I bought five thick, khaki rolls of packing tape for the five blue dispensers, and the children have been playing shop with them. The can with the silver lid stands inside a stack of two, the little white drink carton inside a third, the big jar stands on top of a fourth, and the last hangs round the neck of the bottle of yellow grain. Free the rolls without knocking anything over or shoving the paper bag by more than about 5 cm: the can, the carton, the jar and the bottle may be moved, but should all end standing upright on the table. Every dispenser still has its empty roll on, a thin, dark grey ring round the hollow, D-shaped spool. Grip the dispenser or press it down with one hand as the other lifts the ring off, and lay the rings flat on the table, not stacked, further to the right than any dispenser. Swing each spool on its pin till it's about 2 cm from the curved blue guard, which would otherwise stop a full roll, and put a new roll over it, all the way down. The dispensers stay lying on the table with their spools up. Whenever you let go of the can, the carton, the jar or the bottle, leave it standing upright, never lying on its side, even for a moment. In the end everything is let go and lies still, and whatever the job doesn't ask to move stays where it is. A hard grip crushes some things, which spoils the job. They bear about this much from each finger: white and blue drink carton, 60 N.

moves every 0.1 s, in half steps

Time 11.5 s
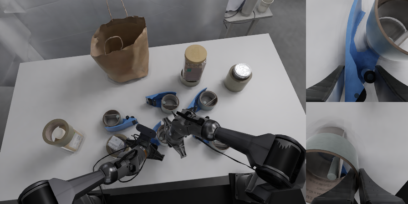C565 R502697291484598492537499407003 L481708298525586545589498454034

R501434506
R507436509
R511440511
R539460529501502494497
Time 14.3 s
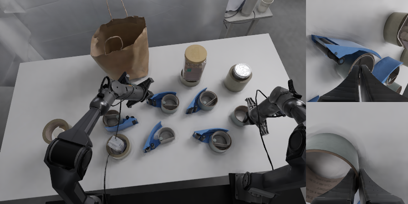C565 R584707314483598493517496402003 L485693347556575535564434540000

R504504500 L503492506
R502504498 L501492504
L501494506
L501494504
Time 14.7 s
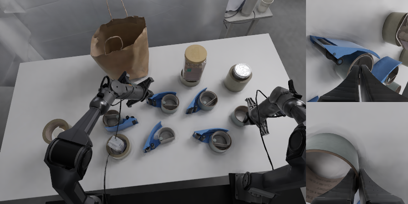C565 R584707314483598493518496402003 L485693347557575535564434539000

L502496502
hold
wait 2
R502502500500502500514 L499504508
R502502500500502500514 L500510514
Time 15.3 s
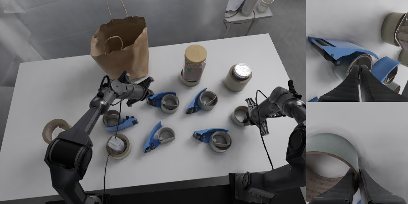C565 R585708314483598493517496402010 L485693348557574535564433538000

R502478500500500498510 L506520515
R500452502 L510528513
R504426502 L512536514
R505410505 L514540516
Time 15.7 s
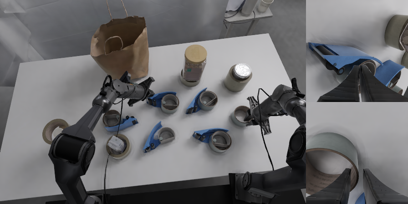C565 R585703314483598493517496402016 L485698350557575534564434539000

R497426506504490502500 L516538514
R487446504506482503500 L515536510
R463466508511456507500 L511532505
R442474513517434510500 L506532503
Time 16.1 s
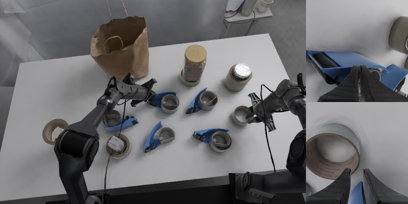C565 R584697315482598493529498404016 L487703352557574535563433539000

R423478519522414515500 L503534494
R412478524524404517500 L499536490
R410478525526400517500 L499528490
R410478525526398517500 L499528488
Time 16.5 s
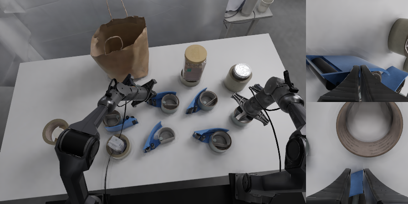C565 R573696317477597494572512431016 L488704353558572537562431537000

R410478525526398517500 L498528486495500505500
R410478523526398517500 L498528486495500505500
R409478523528398520500 L498528486495500505500
R407478521528398522500 L498528486495500505500
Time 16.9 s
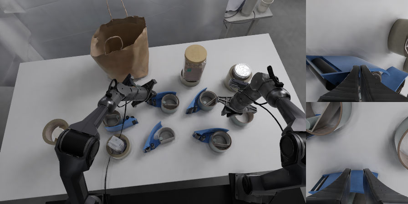C565 R562696322472596493595526481016 L488704353557572538562431537000

R403478518529398524500 L498526486494500503500
R401478518531398524500 L498524486494500503500
R399478516535400524500 L499524488494502503500
R399478518537402527500 L499524488494502503500
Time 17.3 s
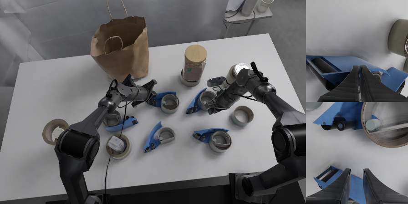C565 R549696326465593490585536538016 L488704353557572539562431537000

R399478520541404527500 L499522488494502501500
R399480522543404527500 L499522488494502503500
R399480522547406528500 L499522488494502503500
R400480524549406526500 L499522488494502501500
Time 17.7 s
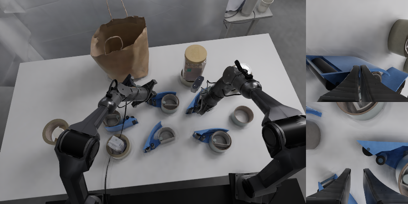C565 R534696330458590489549533581016 L488704353557572539562431537000

R400480524551408526500 L499522488494502501500
R402480524551408524500 L499522488494502503500
R411484519546420522500 L497522488494502503500
R417486516542430519500 L499522488494502501500
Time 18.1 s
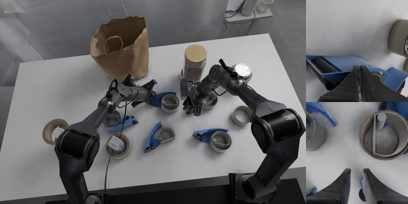C565 R521697335453588489502514599016 L488704353557572539562431537000

R434492512531450514500 L499522488494502503500
R446496510523462511500 L499522488494502503500
R463490506515478508500 L499522488494502501500
R473486503509488507500 L499522488494502501500
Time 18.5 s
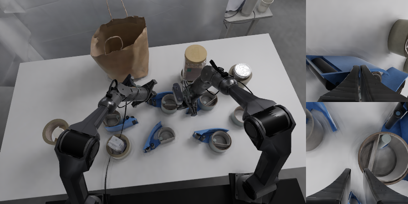C565 R514699337452587489483504599016 L488704353557572539562431537000

R480480502507494507500 L499522488494502503500
R482478502505496507500 L497522488494502503500
R484478500503498506500 L499522488494502501500
R484480500503498504500 L499522488494502503500
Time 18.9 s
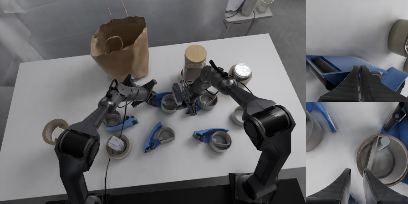C565 R514698337451587489483502598016 L488704353557572539562431537000

R486482500 L499522488494502503500
R490484499 L499522488494502501500
R496488500 L499522488494502501500
R500492498 L499522488494502503500
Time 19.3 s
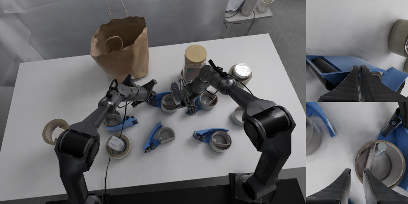C565 R512697337450586490482500598016 L488704353557572539562431537000

R500496498 L497522488494502503500
L499522488494502501500
L499522488494502503500
L499522488494502503500
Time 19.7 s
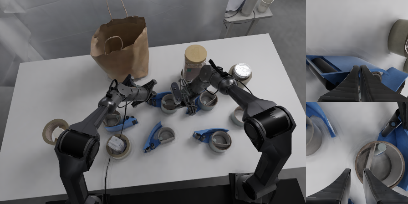C565 R512696337450586490482500598016 L488704353557572539562431537000

L499522488494502501500
L499522488494502501500
R496506498 L497526488494502503500
R490510497 L498530486494502503500
R486520496 L498530486494502503500
R484528496 L497528488494502501500
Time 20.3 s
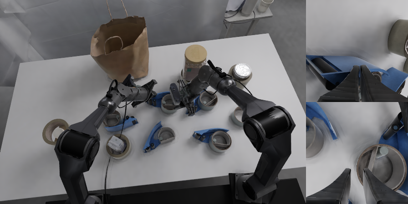C565 R510696336450586490480500598016 L488704353557572539562431537000

R484542498 L497526488496502501500
R486552496 L497526488494502503500
R490554497 L497526488494502503500
R492554497 L497528488494502503500
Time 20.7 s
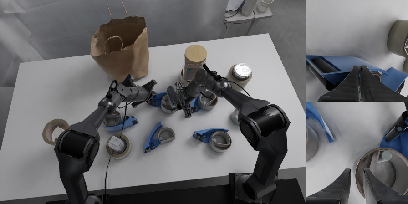C565 R508702336450586490481500598016 L488704353557572540562431537000

R494548499 L498528486494504503500
R496546498 L497528488494502503500
R498534498498500500495 L497526488494502503500
R502526498498500500495 L497528488494502503500
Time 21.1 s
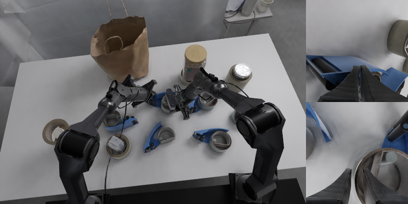C565 R507706336449586490481500598013 L488704353557572540562431537000

R502518498 L497526488494502503500
R504516499 L499526488494502503500
R504516499 L499526488494502503500
R504516499 L497526488494502503500
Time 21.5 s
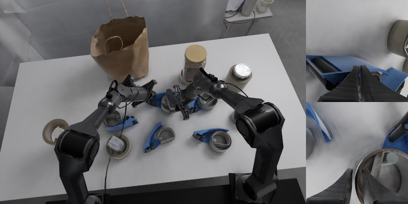C565 R507707336449586490481500598012 L488704353557572540562431537000

R504514499 L497526488494502503500
R504510499 L497526488494502503500
R502504500 L499526488494502503500
L497526488494502503500
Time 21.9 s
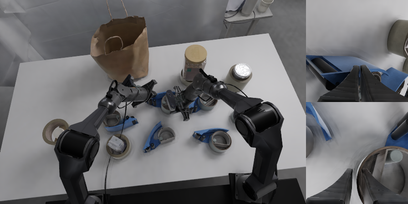C565 R507708335450586489481501598012 L488704353557572540562431537000

R500500500500500500489 L497526488494502503500
R500500500500500500489 L497526488494502503500
R500500500500500500495 L497526488494502503500
R500500500500500500495 L497526488494502503500
R500500500500500500495 L499526488494502503500
L497526488494502503500
L497526488494502503500
R498492498500502500495 L497526488494502503500
R497486494500506500495 L499526488494502503500
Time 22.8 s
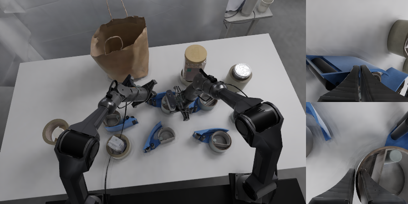C565 R507708336450586490481501598006 L488704353557572540562431537000

R493486491500518500495 L499526488494502503500
R487488488500530500495 L497526488494502503500
R483490488500538500495 L497528488494502503500
R481490490500540502495 L497528488494502503500
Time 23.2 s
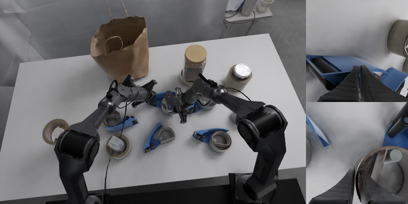C565 R506708334450586498497501600006 L488704353557572540562431537000

R481490490500542502495 L497526488494502503500
R481490492500542502495 L497526488494502503500
R481488494500542502495 L497526488494502503500
R481488494500540504495 L497526488494502503500
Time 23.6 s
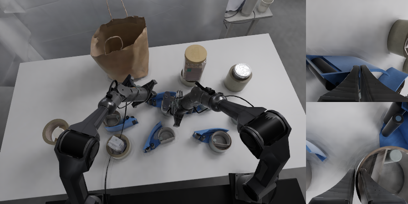C565 R504708332450586509520501598006 L488704353557572540562431537000

R480490496502540502495 L497526488494502503500
R482490496502538502495 L497526488494502503500
R484490496502530502495 L497526488494502503500
R488490497502522500495 L499526488494502503500
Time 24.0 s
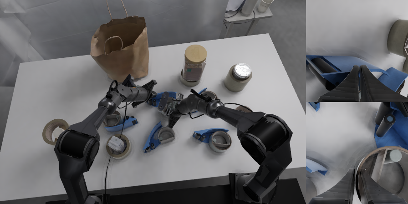C565 R502708331453586519540502592006 L488704353557572540562431537000

R492490497502512500495 L497526488494502503500
R496490498 L497526488494502503500
R498492498 L497526488494502503500
R498492498 L497526488494502503500
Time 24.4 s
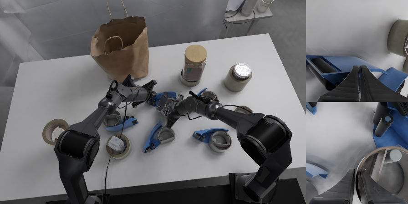C565 R501708331454586521544502590006 L488704353557572540562431537000

R498492498 L497526488494502503500
R498492498 L497526488494502503500
R498494498 L497526490494502503500
L497526490494502503500
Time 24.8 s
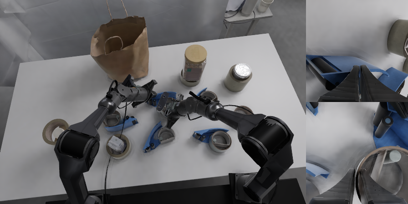C565 R501707331453586522543501590006 L488704353557572540562431537000

L497526488494502503500
L497528488494502503500
L497528488494502503500
L497528488494502503500
L497526488494502503500
R501494504 L497526488494502503500
R505486509 L497526490494502503500
R503470508 L497526488494502503500
R503454508 L497526488494502503500
